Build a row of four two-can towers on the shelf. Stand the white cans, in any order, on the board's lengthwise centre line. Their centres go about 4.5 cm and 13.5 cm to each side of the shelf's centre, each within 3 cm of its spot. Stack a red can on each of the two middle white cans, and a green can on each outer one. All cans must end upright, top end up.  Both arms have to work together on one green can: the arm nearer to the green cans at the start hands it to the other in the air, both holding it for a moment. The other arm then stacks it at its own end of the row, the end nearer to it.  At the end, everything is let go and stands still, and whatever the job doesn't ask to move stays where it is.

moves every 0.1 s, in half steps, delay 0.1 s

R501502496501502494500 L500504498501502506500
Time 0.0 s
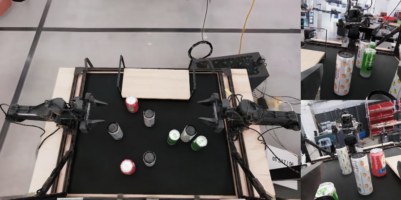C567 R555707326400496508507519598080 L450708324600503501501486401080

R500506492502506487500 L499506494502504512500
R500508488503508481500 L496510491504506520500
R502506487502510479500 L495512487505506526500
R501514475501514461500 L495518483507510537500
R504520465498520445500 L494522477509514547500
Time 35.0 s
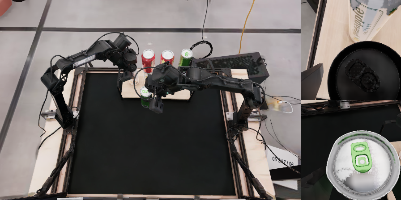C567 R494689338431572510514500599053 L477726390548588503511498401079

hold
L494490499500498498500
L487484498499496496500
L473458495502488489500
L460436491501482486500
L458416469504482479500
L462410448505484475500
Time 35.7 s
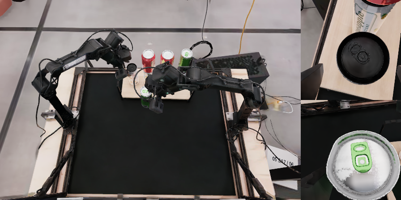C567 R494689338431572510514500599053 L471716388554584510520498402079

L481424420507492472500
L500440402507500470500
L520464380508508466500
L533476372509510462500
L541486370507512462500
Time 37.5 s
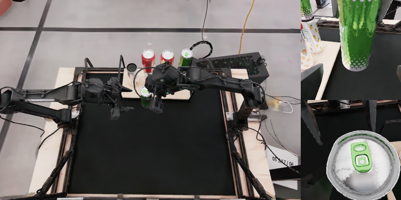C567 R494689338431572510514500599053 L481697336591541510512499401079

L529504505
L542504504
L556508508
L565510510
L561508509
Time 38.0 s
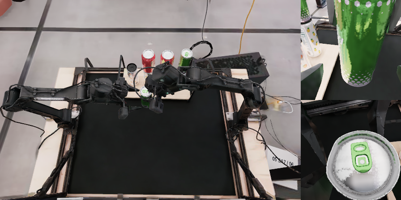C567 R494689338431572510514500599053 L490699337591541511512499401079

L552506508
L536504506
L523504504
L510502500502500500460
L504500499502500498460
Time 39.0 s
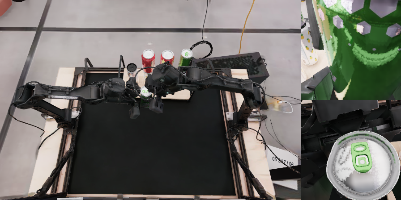C567 R494689338431572510514500599053 L501701338591541510512499401053

hold
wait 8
R500500500500500500527
R498500502500500500527
R500500500500500500521
hold
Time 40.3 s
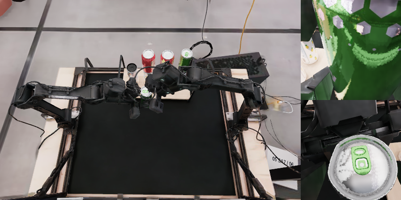C567 R494689338431572510514500599076 L500702338590542510512499401053

hold
hold
hold
R504502499 L488498502
R510504498500500498500 L476494502500502498490
R518502497 L459490530500496498490
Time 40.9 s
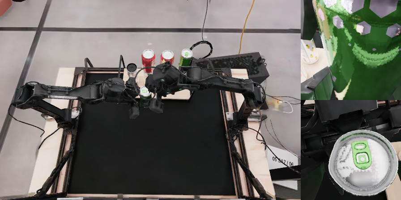C567 R495689338431572510514500599078 L499702339591541511512499401053

R522498496 L448488557500492498490
R529496494 L445482598500482500490
R538494495 L450478621500478500490
R550494495 L454474633500476500490
R556494494 L458476634502476500490
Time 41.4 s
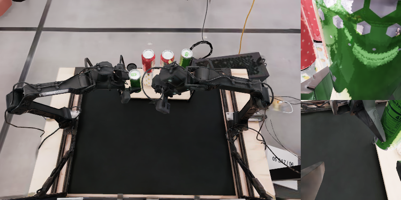C567 R502688337431572510514500599078 L487698360589541522525498403053

R556492494 L462480625502478500490
R553488492 L465488616500480500490
R545488492 L475506586500486500490
R540488495 L483520560500492498490
R528490497 L495532525
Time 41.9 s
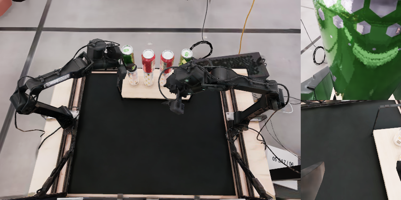C567 R515685335431572510514500599078 L479696388584540537541498409053

R520490498 L498534509
R514490497 L502526498
R510490500 L502516498
R506494499 L500506500
hold
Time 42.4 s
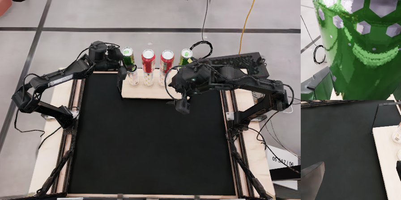C567 R519682334431572510514500599078 L478702390584540537541498409053

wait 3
L500502500
L502508500
L500506500500500500528
L500504500500500500528
L500502500500500502521
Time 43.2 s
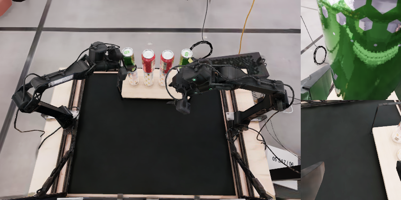C567 R519682334431572510514500599078 L478702390584539537541498409067

hold
hold
hold
hold
L491502496
L484502493
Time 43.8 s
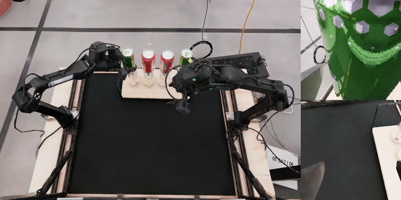C567 R519682334431572510514500599078 L478702390584540537541498409079

L466494484
L451484477498500502500
L433482468
L424480463
L431482466
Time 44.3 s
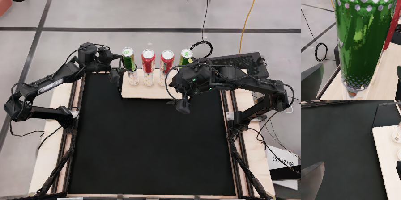C567 R519682334431572510514500599078 L466699385583541537542498409079

L444484472
L464488480
L475494488
L489498494
hold
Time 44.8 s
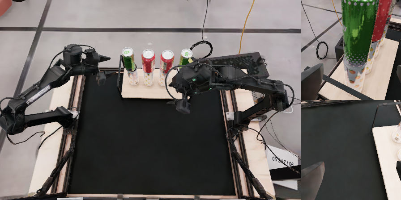C567 R519682334431572510514500599078 L455696380583541537542498409079

hold
hold
hold
hold
hold
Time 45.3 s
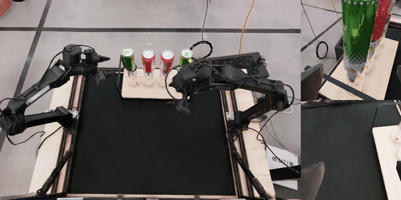C567 R519682334431572510514500599078 L455696380583541537542498409079

hold
hold
hold
hold
hold
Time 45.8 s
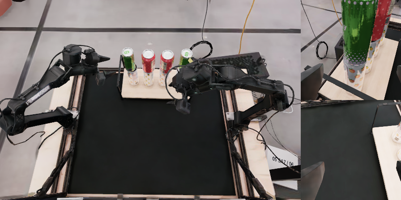C567 R519682334431572510514500599078 L455696380583541537541498409079

hold
hold
hold
hold
hold
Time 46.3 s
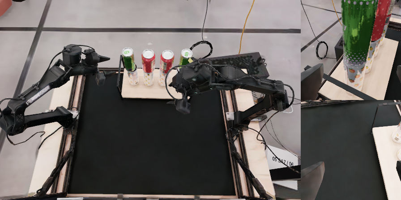C567 R519682334431572510514500599078 L455696380583541537541498409079

done
